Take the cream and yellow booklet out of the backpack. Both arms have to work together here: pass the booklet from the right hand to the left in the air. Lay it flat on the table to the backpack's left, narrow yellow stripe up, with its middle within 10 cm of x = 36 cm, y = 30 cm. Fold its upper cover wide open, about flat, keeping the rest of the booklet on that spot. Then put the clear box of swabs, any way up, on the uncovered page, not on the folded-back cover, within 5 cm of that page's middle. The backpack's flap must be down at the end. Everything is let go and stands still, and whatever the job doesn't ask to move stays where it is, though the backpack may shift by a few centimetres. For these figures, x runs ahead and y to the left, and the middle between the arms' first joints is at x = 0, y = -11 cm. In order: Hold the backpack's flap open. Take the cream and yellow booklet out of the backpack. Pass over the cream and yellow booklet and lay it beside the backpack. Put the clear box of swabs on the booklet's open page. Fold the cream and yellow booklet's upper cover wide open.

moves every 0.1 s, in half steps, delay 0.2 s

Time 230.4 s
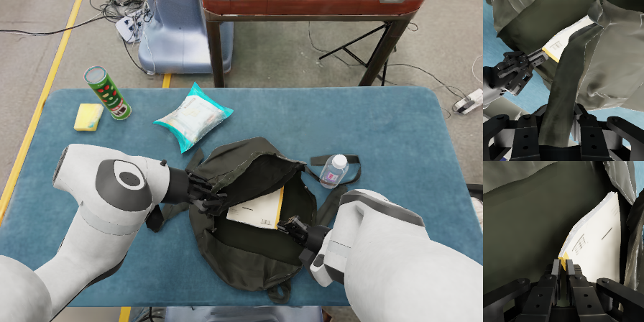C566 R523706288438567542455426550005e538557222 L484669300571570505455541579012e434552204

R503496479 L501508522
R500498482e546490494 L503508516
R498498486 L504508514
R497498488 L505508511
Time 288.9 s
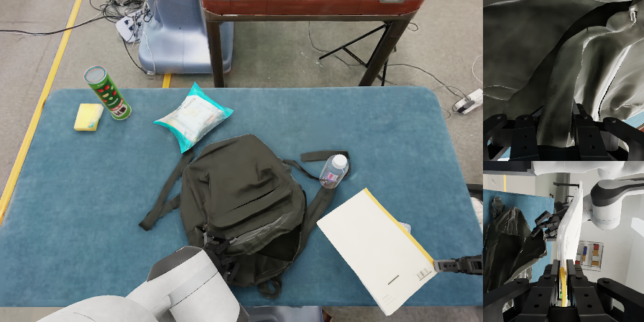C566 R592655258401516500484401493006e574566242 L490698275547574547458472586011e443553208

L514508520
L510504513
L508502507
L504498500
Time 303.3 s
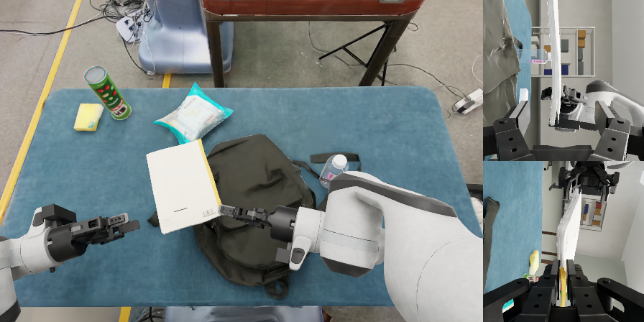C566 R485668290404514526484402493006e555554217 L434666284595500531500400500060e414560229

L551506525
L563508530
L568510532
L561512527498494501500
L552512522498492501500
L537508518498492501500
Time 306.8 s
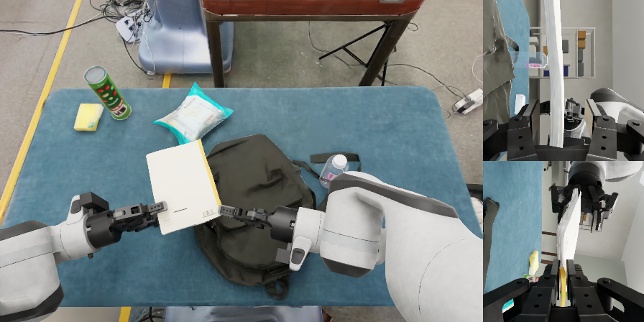C566 R485667290404514526484402493006e556554217 L453667291595500532500400500035e420559228

L500502500499500498484
L501500502501500497487
L501500502501500497487
L501500502501500497487
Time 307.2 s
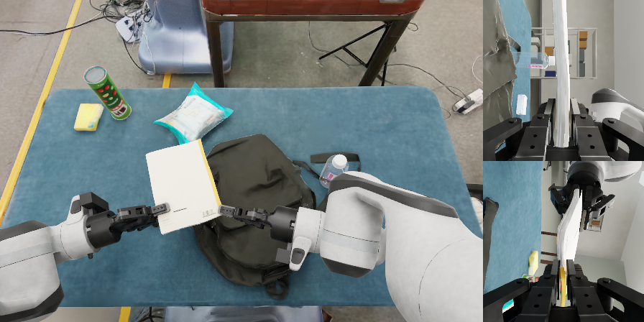C566 R485667290404513526484402492006e556554217 L452667291595501532501400501013e420559228

hold
hold
hold
hold
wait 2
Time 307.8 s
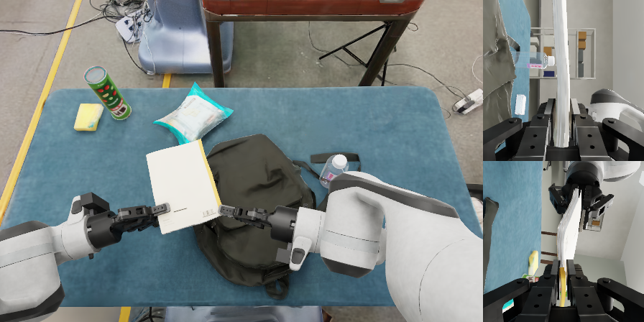C566 R485667290404513526484402492006e556554217 L452668291595500532500400501013e420559229

hold
L500496500
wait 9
R500500500500502500540
R500500500500502500540
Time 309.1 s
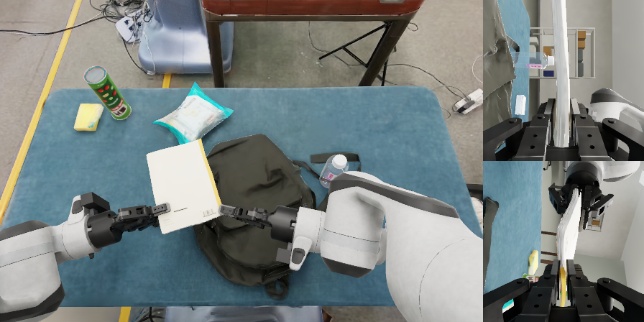C566 R485667290404513526484402493006e556554217 L453668291595500532500400500013e420559230

R500500500500502500540
R500500500500502500540
R500500500500502500540 L497504499
R500500500500502500529 L498504496
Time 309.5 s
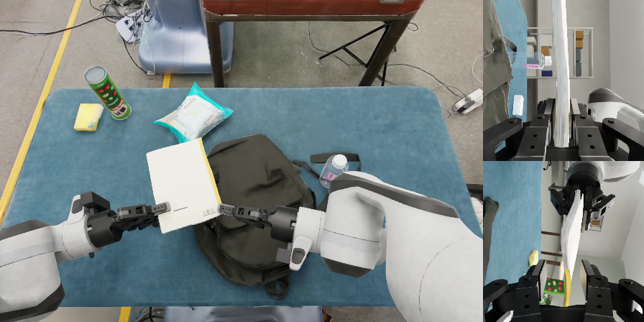C566 R485667290404513526484402493040e556554217 L453667291595498532499400499013e420559230

R500502500500502500516 L498504496
L498504496
L498504496
L498504496
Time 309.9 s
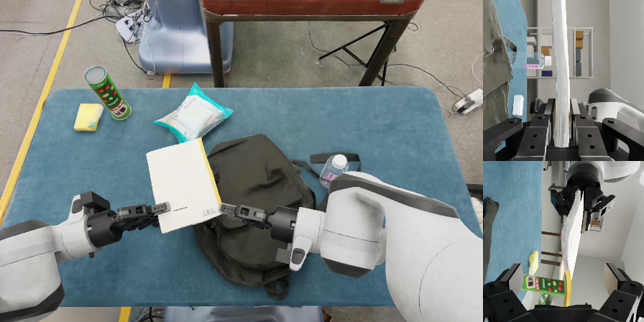C566 R485667290404513526484402493075e556554217 L453667291595499532499400499013e420559230

hold
hold
hold
hold
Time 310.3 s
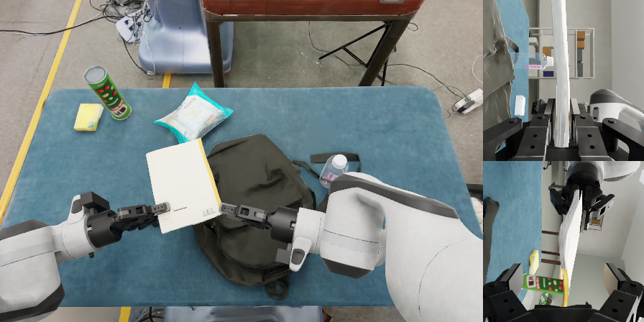C566 R485667290405513527484401493075e556554217 L452667291595499532500400500013e420559230

hold
R514498496
R525496493
R552492484
R577484475
R573480477
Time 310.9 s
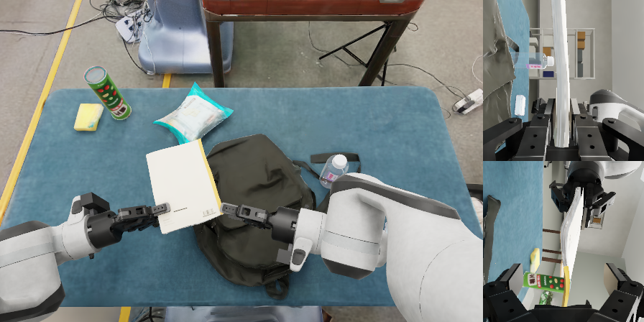C566 R487668290405514528484402493075e556554217 L453668291595499532499400500013e420559230

R571474478500500500500 L471502494499504503490
R564476477498498496500 L442506485498508505490
R562478477495498494500 L416512480499510507490
R549478482494498496500 L423508487499510507490
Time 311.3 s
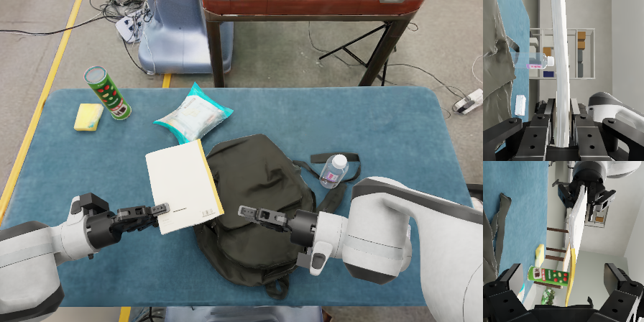C566 R497668288405516528481402493075e562553213 L451668290595500532500400500013e420559229

R550478485492500493500 L420510489498512505490
R555482485490500487500 L421514486497516504490
R562484486488500484500 L413520483497518504490
R550480488490500487500 L426524488496516502490
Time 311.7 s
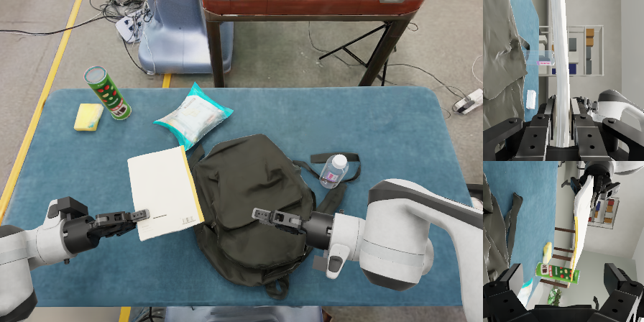C566 R505668287407522528476403494075e569553206 L440668287595505530506400500013e416559228

R550480490491500485500 L422530488496516502490
R551486487489500481500 L420534485494516501490
R558490486487500477500 L412536482495518503490
R546488490490502483500 L424534485496516500490
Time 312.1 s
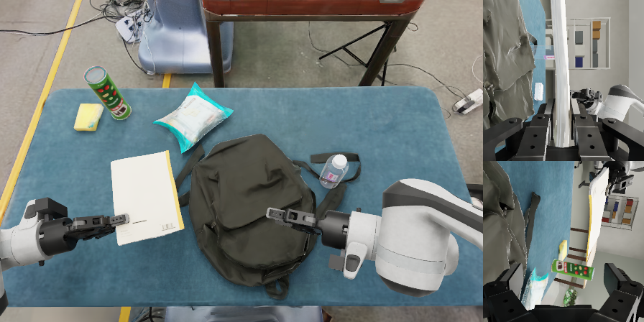C566 R514667286409532528466406498075e576554196 L428668285596509526510400500013e413561229

R549488491489502481500 L420534485496518502490
R551492487488502479500 L416534482498518501490
R558496488486502475500 L408536479499520503490
R549494491489502481500e490508445 L423532483498518501490
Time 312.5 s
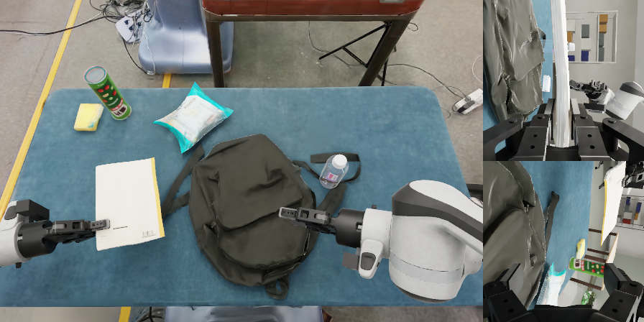C566 R522667286414543527456410502075e578555187 L417670282597513522513401502013e409564233

R550494490489502481500e483508449 L421534482498518501490
R554500488487502477500 L417536479498520501490
R563502488485504474500 L409538476499522503490
R551500491488504479500 L423534481500518500490
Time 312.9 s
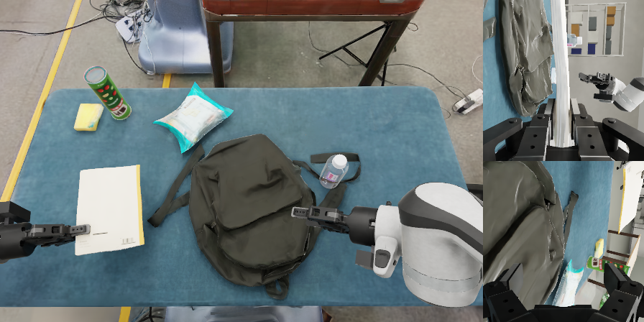C566 R530667286420554526446416506075e576556180 L405672280597517518517401503013e405567236

R557500493489504476500 L423540481498518501490
R565502492488504475500 L422548479499518503490
R572506493486504471500 L419552478499520503490
R583508494486504469500 L419566478499518507490
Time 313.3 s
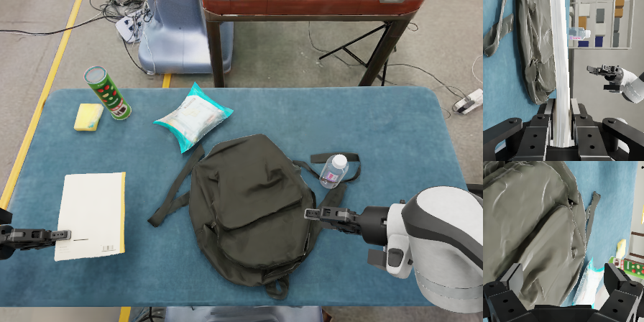C566 R538669284427564524436424511075e573556176 L393675277597521513521402503013e400571239

R593510496485506467500 L421578477497518508490
R587510497486506469500e462494504 L435580480497516508490
R590516498486506469500e463490515 L445592482498514510490
R593522496483504468500 L451600485498512514490
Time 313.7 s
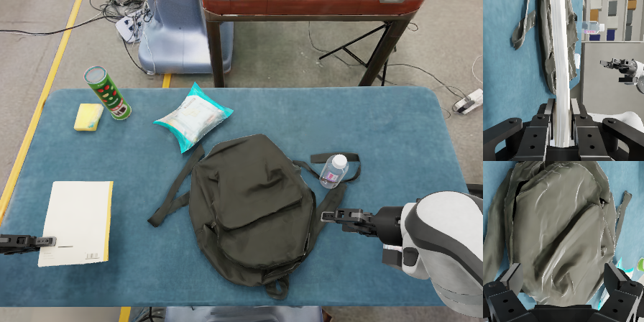C566 R549671283438576521426435515075e568556174 L382680274596527510527404503013e395577242

R595528495483504468500 L457602485498512514490
R599536495480504467500 L467590487499512512490
R602542496480504467500 L477578489499512507490
R605544497480506467500 L484570490499512503490
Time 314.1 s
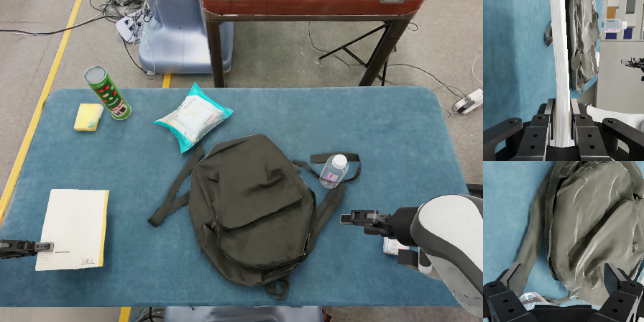C566 R562673282450585519417447519075e563556174 L375691272593535509535406503013e392582245

R580534500482504475500 L490556493500512500490
R580534500482504475500 L494554496501510497490
R586536500483504473500 L495554498501510497490
R598540498481506469500 L497556499501510497490
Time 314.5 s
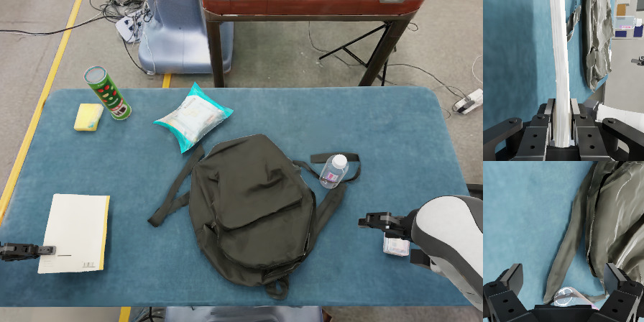C566 R574678280463592515411460523075e561554179 L373697271592539507539408504013e391585248

R579532498485504476500 L498550501502508495490
R581534499485504476500 L499542503502508495490
R588536499484504475500 L499534503502508495490
R595536500483506473500 L500530504503508496490
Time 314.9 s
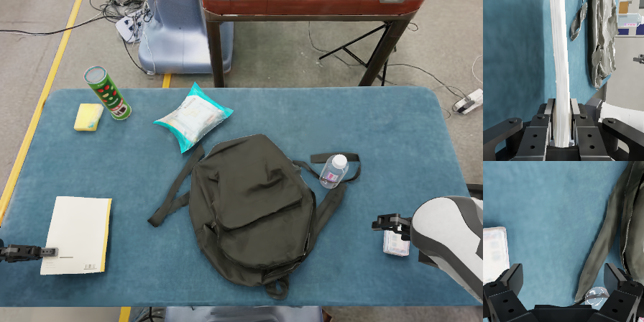C566 R584682279474596511407472525075e561553185 L373701271592539506539408504013e390587249

R580532500485506476500 L500528504503506496490
R573530501485506478500 L500528504503506496490
R565528503486504480500 L501526502502506495490
R561524502487504482500 L501522502500504496490
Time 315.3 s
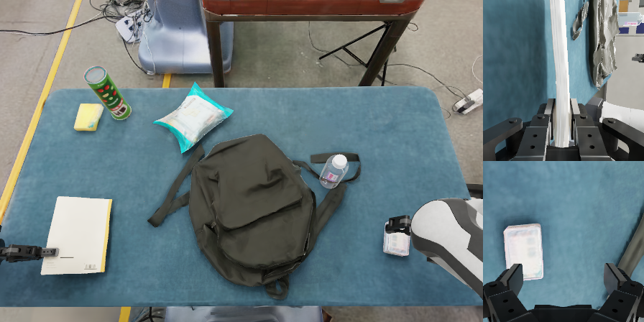C566 R595686278485599507405484528075e561552191 L372702271592539506539408503013e389588249

R555522505491504485500 L502512499
R549518506491504486500
R544516504492504488500 L501492502
R539516504490504489500 L499488503
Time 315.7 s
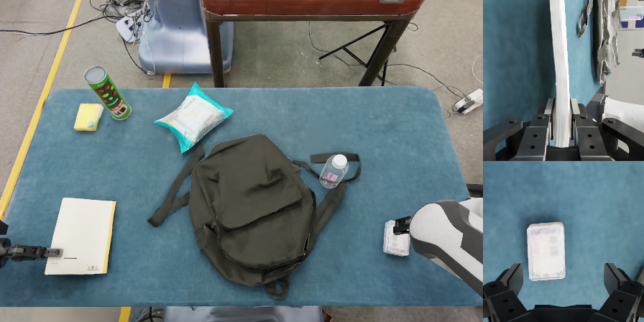C566 R601688277492600504405491529075e562552196 L373706271593538503538407502013e388592251

R539514504492504488500 L499490503
R538514506492504488500 L501492502
R538514506492504488500 L503494501
R531512505494504492500 L504494503
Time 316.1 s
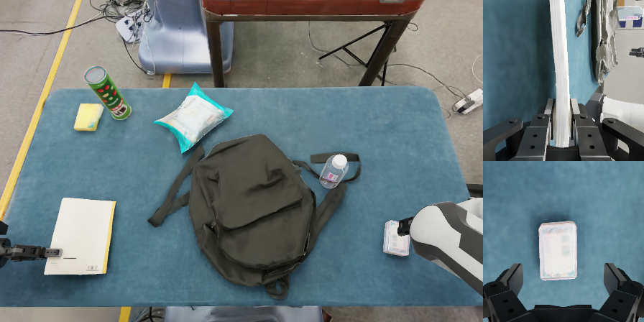C566 R605690277496600503404495529075e562552198 L372706271593537503537407502013e388593252

R527510505495504494500 L503494501
R523508507495504494500 L503494501
R520508506495504494500 L504494500
R520508506495504494500 L504494500
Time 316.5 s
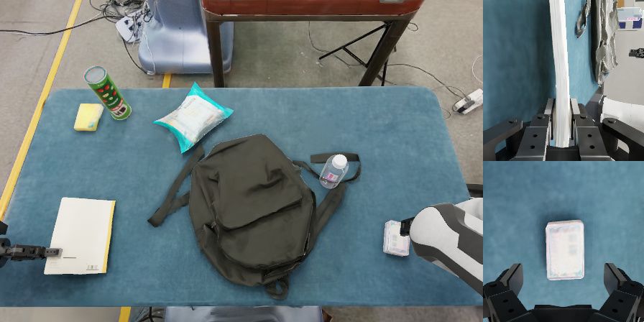C566 R606690277498600502404497529075e563552200 L372705271593537504537407502013e388592251

R519508507494504496500 L504496500
R517508508496502495500 L506498499
R513506505 L505500497
R508504503 L504502498
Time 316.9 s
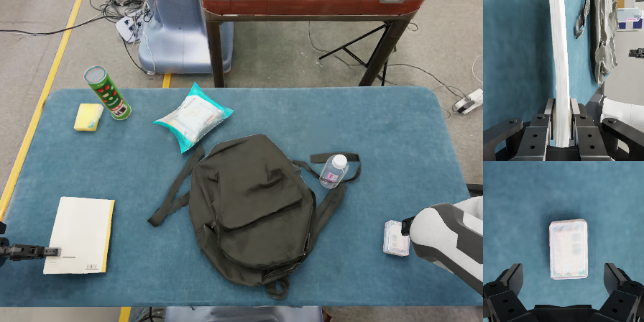C566 R608691277499600501405499530075e563552201 L372705271593537504537407501013e388592251

hold
hold
R497496499
R497496499
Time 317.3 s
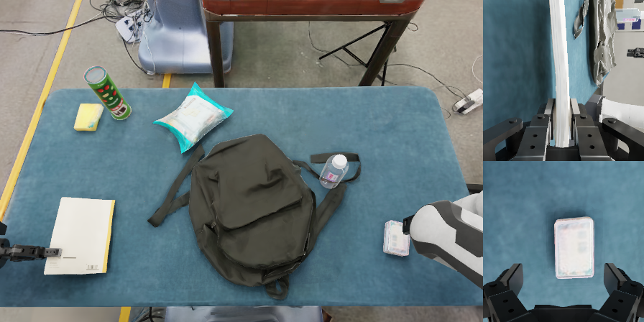C566 R609692278500600499405501531075e564552203 L373704271593537504537407502013e388591251

R496496497
R496496497
R496496497
R496496497
R496496497
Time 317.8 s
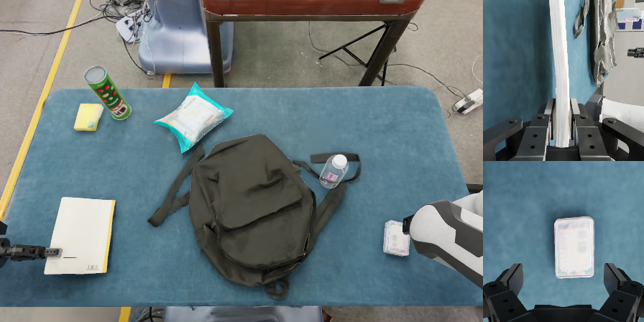C566 R609692278501600499405501531075e564552204 L373705271593537504537407502013e388591251

R496496497
R496496497
R494522501501498502510 L507510501500500513532
R490548502501496502510 L516520501499500527532
R486572504499496503509 L516526501499500536532
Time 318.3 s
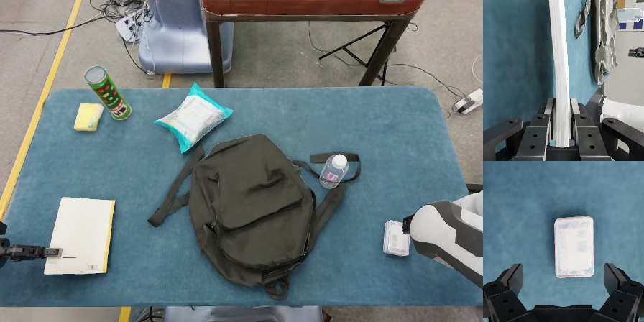C566 R609692278501600500405501531075e564552204 L372705271592538504538408502013e389591251

R483594506499494503500 L516524501499500540521
R483600510497492504500 L510522498499500540508
R484602512497492504500 L503522496501500539500
R490588511495492504500 L491516495501500530500
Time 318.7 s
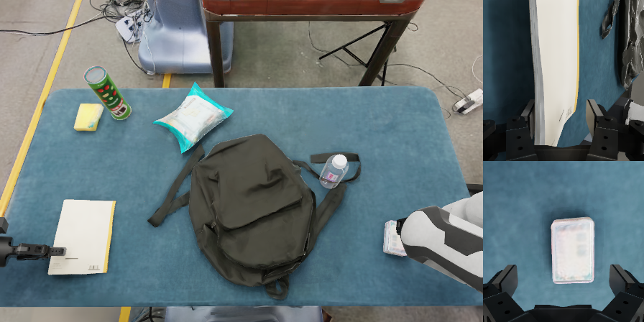C566 R608698278501600501405501530085e566553209 L373710271584554503554416503045e395586251

R493576510496494502500 L480510496501498522500
R501562511496496502500 L469504495501498515500
R504554514 L461502496501500511500
R504552514 L462492489500500513500
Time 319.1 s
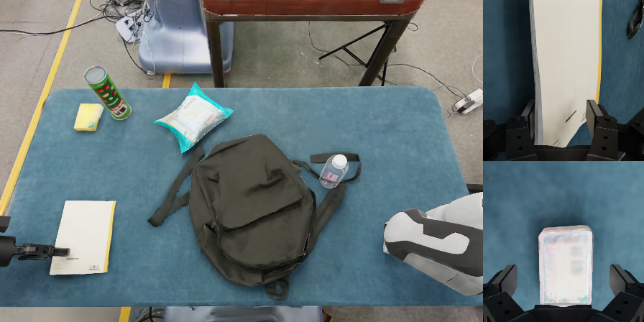C566 R606709278501600501404501528085e569555221 L371713271574567503567426503045e401580250

R507550514 L467484487501502515500
R508544512 L476482487500504513500
R509536509 L488478484499504512500
R511528508 L497478479498506510500
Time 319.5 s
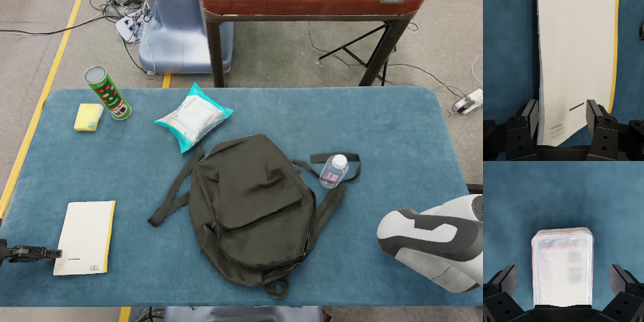C566 R605714278501600501404500528085e571557226 L366713270570572505572430504045e401579249

R511522508 L500480476496506511500
R512518507 L499480474496508511500
R512518507 L499480474496508511500
R510516507 L499480474496508511500
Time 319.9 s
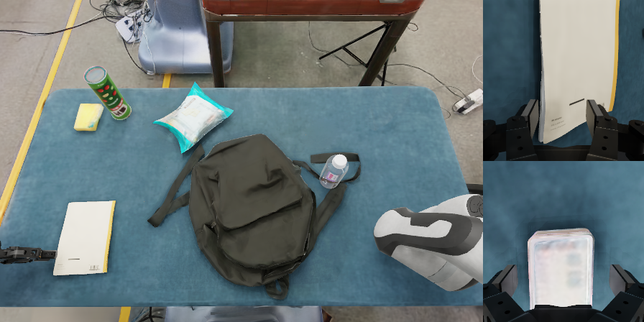C566 R605716279501600500404500528085e572559229 L365710269566575506575434505045e404576247

R506514504 L498482477495506509500
R504510503 L500486480496506506500
L499490483497508504500
L498494486497508504500
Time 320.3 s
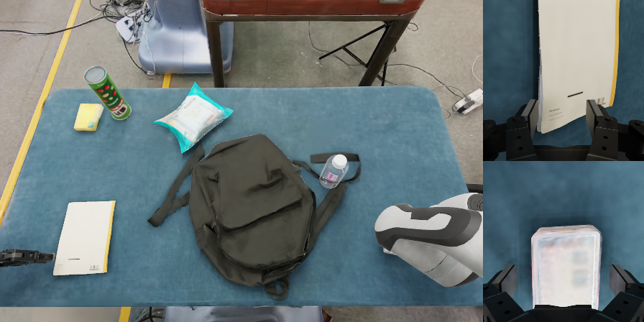C566 R606718279500600499404500527085e573560231 L364708268563578506578437505045e406573244

R497494499 L498498486496508502500
R497494499 L498498486495508503500
R497494499 L498498486496508502500
R497494499 L498498490496506502500
